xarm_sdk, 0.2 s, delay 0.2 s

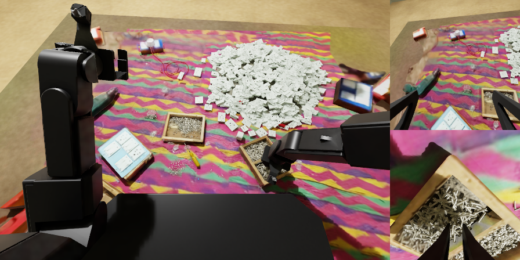R 447 -276 50, 0 1 -100, 42 91 0, 15. L 604 266 446, 83 9 -55, 1 -99 -15, 99. Base. Camera 219 24 751, 49 1 -87, 0 -100 -1
right.set_servo_cartesian([447.2, -276.4, 49.9, 179.7, -0.1, 155.2])
right.set_gripper_position(130)
left.set_servo_cartesian([603.7, 265.6, 445.6, -165.0, -55.5, -11.7])
left.set_gripper_position(845)
base.move(0.0, 0.0, 0.0)

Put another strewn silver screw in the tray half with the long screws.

right.set_servo_cartesian([440.8, -275.6, 56.0, 181.1, -0.1, 155.9])
right.set_gripper_position(212)
left.set_servo_cartesian([603.8, 265.5, 445.3, -165.0, -55.4, -11.7])
left.set_gripper_position(844)
